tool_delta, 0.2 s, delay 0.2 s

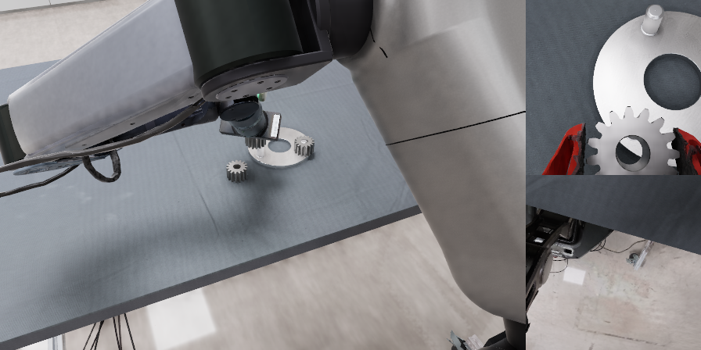R 360 396 678, 13 94 -31, 77 10 63, 98. L -15 511 704, 13 76 63, 98 0 -21, 42. Camera 579, 0 66 75, 100 0 0

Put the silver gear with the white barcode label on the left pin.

L516505503499501501458
